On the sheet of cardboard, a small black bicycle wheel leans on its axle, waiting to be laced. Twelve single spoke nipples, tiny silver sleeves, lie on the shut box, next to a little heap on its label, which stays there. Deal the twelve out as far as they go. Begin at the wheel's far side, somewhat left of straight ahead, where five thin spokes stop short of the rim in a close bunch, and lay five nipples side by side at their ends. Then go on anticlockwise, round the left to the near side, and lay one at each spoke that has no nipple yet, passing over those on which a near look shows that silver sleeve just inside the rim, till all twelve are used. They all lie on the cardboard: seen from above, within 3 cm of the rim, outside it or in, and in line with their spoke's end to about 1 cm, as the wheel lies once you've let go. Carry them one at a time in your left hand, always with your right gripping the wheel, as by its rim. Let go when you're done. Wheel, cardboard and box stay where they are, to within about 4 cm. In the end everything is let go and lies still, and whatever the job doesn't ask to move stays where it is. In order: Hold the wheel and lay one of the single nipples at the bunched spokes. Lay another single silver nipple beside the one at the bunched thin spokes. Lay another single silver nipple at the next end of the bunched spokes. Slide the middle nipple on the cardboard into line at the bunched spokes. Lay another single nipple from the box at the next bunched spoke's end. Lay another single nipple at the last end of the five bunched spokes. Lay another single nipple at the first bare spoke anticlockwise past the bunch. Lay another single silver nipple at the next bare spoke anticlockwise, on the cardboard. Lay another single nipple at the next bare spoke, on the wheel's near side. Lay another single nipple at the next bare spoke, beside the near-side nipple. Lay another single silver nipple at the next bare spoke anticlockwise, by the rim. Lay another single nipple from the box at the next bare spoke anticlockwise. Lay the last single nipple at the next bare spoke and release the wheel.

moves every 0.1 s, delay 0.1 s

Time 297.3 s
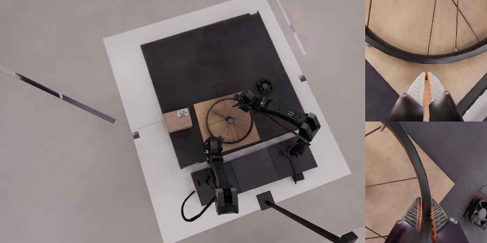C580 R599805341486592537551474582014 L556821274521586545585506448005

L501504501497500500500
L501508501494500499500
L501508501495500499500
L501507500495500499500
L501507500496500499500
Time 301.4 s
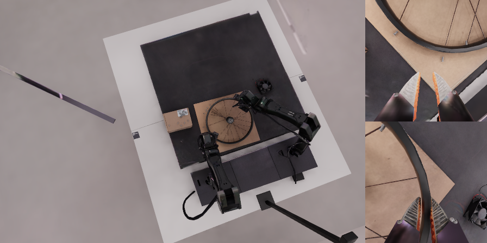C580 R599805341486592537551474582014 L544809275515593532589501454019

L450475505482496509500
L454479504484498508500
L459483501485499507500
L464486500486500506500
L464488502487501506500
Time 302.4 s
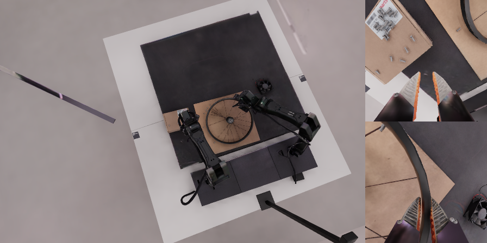C580 R599805341486592537551474582014 L510792294498599515590508457019

L470505505491502502500
L473508504491502501500
L475510503491501500500
L480511500491501500500
L485511498492501499500
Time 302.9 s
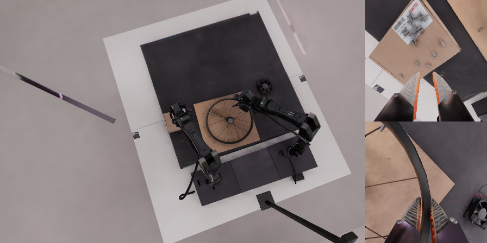C580 R599805341486592537551474582014 L499793302496599512588509454019

L489511495493500499500
L490511494493500499500
L491509492493499499500
L492509493494499499500
L493509493494499499500
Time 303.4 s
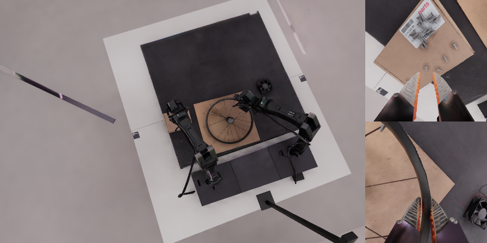C580 R599805341486592537551474582014 L495796305497599510587507452019

L493510493494498499500
L493510494495498499500
L494509491495498499500
L495507490495498499500
L496505490495498500500
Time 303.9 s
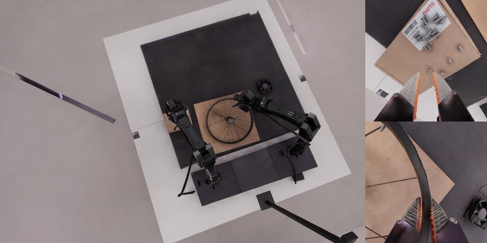C580 R599805341486592537551474582014 L494797307497600509587507452019

L497505490495499500500
L497505490495499499500
L497505490495499499500
L497505490496499500500
L498503492497499500500
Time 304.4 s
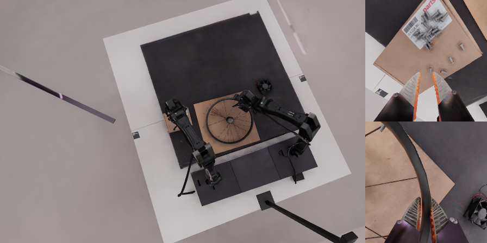C580 R599805341486592537551474582014 L493798306498600507588506452019

L500502495
L502502496
L502502497
L502502498
L502502498
L502502498
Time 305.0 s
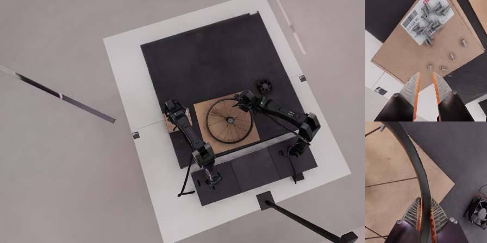C580 R599805341486592537551474582014 L492798305497600505588505453019

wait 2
L500498501
L500498501
L500498501
L500498501
L500498501
L500503500499500499500
L501508500498500499500
L501513499497500498500
L501517499496500497500
L502518499496501497500
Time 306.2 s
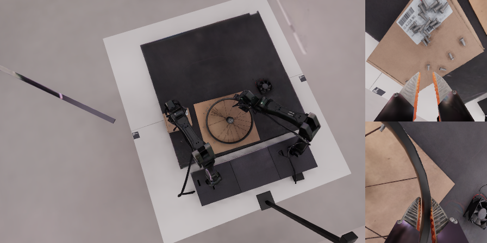C580 R599805341486592537551474582014 L493799304498600504588504453019

L502520498495501497500
L502518498496501497500
L501515499496500498500
L501516499496500498495
L501516499496500498495
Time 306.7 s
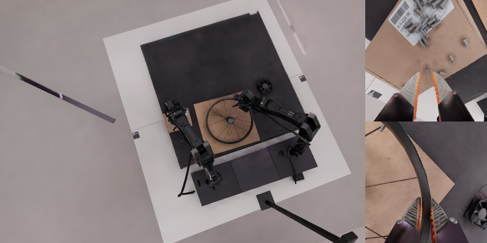C580 R599805341486592537551474582014 L493803303500600501588501452019

L501514499497500498495
L501513499497500498500
L501511499497500498500
L501511500498500498500
L501510500
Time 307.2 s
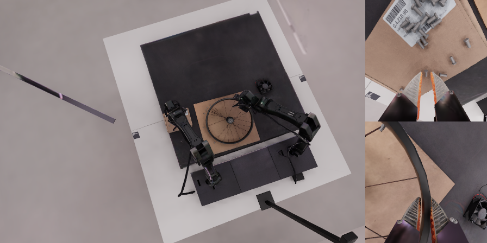C580 R599805341486592537551474582014 L493805303501600500588499452014

L501509500
L501508500
L501505500
L500505500
L501504500
L501504500
L500504500
L500504500
L500504500
L500504500
L500504500
L500504500
L500504500
L500504500499500500495
L500504500499501500495
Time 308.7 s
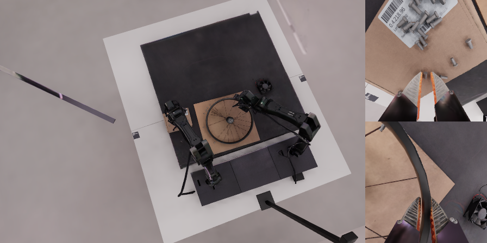C580 R599805341486592537551474582014 L493806303501600499588498452012

L500504500499500500495
L500504500
L500504500
L500504500
L500504500
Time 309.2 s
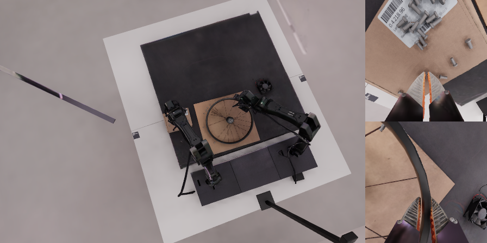C580 R599805341486592537551474582014 L493806303502600498588498452005

L500504500
L499490502503500502500
L498476504506500504500
L506462500508499504495
L514449496511498505495
L526444492514496505500
L535441491517493505506
L528451499516493505500
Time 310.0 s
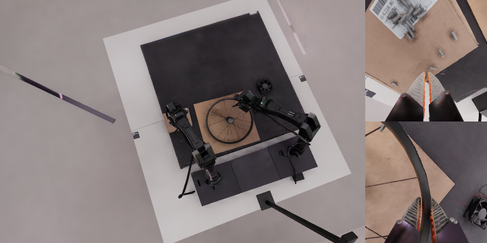C580 R599805341486592537551474582014 L497801298501600500589499454004

L531464502516492502500
L534475500515491501500
L536478496514491500500
L539475498516492500500
L538474499517491501500
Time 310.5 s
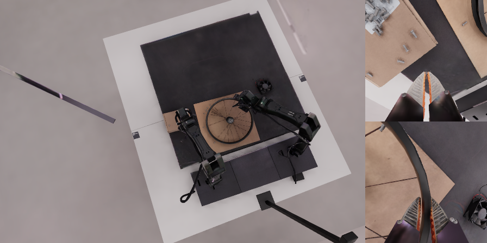C580 R599805341486592537551474582014 L510798292501600506592502460004

L541479495516491500500
L542481494515491499500
L542483495515491498500
L541484494515490498500
L529482500514492499500
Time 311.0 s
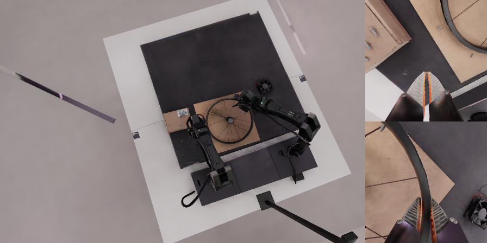C580 R599805341486592537551474582014 L526798285502599511594502466004

L529483500514491499500
L531485499515491499500
L539488493515491498500
L540488493516491499500
L539489496517490499500
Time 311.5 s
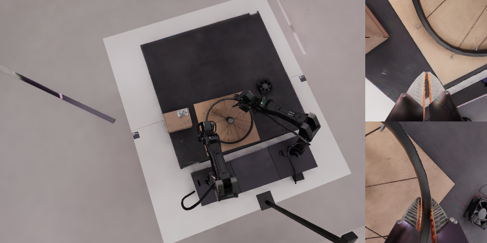C580 R599805341486592537551474582014 L540801279503599515596501471004

L536490499517489499500
L536491504520487499500
L536491508523486498500
L535491511525485498500
L535490516527485496500
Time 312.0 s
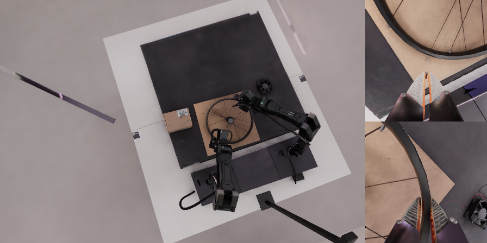C580 R599805341486592537551474582014 L557805272504597524597502475004

L537490521529485494500
L539491522530485492500
L527485524527486492500
L528484524529484488500
L532485523532483485500
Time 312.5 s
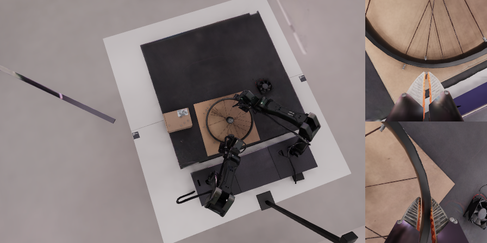C580 R599805341486592537551474582014 L571812271502592540598506482004

L528484519528487486500
L524487512522486483500
L520488509516485481500
L521494500512488481500
L515495499508490485500
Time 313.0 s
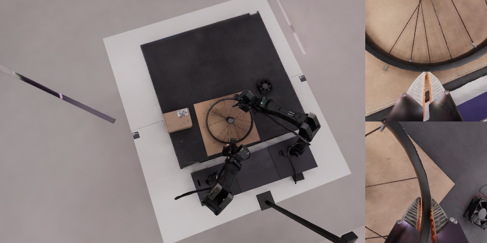C580 R599805341486592537551474582014 L578818268505585552600500491004

L510494502506492489500
L507493504505493492500
L506494504504495494500
L507494503504496494500
L507493504504497494500
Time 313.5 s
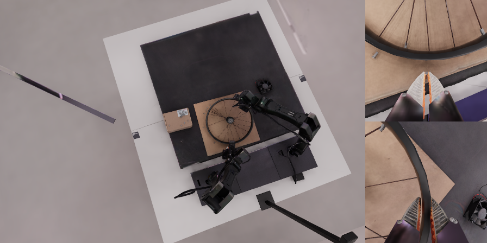C580 R599805341486592537551474582014 L578822264505587549600496497004

L508493503504497495500
L508493503504498495500
L508494503503498495500
L507493504504498494500
L508491505504498494500
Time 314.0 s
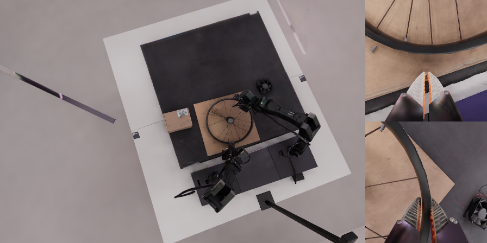C580 R599805341486592537551474582014 L577824263503589546600498498004

L509489506505498493500
L510488507506498493500
L510488507506498493500
L510488508506498493500
L509488508506498494500
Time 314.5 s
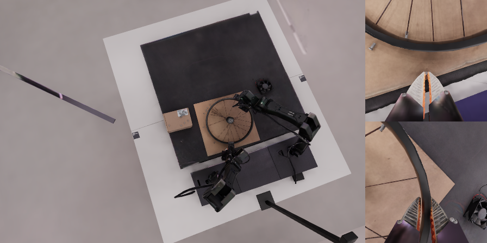C580 R599805341486592537551474582014 L577825262503589546600497498004

L508490507505499495500
L505493505503499497500
L502496504
L501497503
L501497503
